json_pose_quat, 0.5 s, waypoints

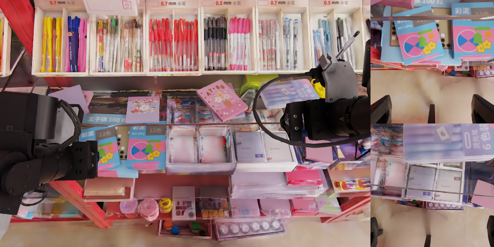R 290 -243 318, 56 8 -82, 13 -99 -1, 98. L 246 220 255, 54 2 -84, 1 -100 -2, 71. Camera 5 8 712, 57 -2 -82, -2 -100 1
{"right": {"position": [0.290, -0.243, 0.318], "rotation": [0.025, -0.953, -0.058, -0.297], "gripper": 0.098}, "left": {"position": [0.246, 0.220, 0.255], "rotation": [0.009, -0.960, -0.002, -0.281], "gripper": 0.071}}

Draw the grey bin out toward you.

{"right": {"position": [0.299, -0.212, 0.322], "rotation": [0.055, -0.930, -0.115, -0.345]}, "left": {"position": [0.265, 0.156, 0.221], "rotation": [0.009, -0.931, -0.029, -0.363], "gripper": 0.048}}
